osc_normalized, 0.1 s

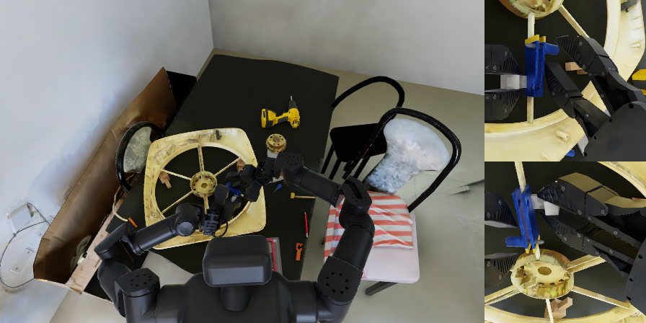R 538 21 95, 25 59 -77, 30 71 64, 35. L 464 11 69, 66 -27 -70, -37 -93 0, 18. Camera -105 -22 1185, 57 -1 -82, -4 -100 -2

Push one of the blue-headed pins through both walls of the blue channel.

[0.000, -0.044, 0.132, -0.031, 0.012, -0.029, 0.34, 0.000, 0.000, 0.000, 0.000, 0.000, 0.000, 1.00]
